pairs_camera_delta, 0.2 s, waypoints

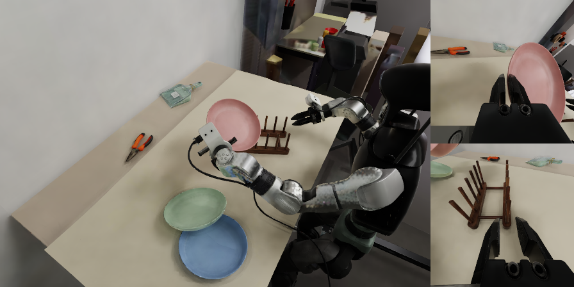R 306 -84 1060, -88 29 37, 8 -68 73, 25. L -12 -26 865, -28 -44 85, 83 -56 -1, 4. Camera 753, 0 -72 -69

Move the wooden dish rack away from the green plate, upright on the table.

R: position x=-21 y=+6 z=+11 rotation rx=+0.6 ry=+0.6 rz=+0.3 grip=+1 | L: position x=+0 y=+0 z=+0 rotation rx=+0.2 ry=+0.5 rz=+0.0 grip=-4
